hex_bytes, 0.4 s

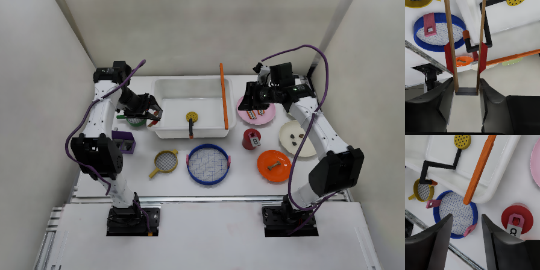R 162 704 560, -56 66 50, 83 41 38, 39. L -174 712 526, 39 91 11, 16 -19 97, 32. Camera 959, 0 85 52, 100 0 0

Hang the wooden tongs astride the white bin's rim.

8008008008008008008E57B98BD87385274F6B0AEC
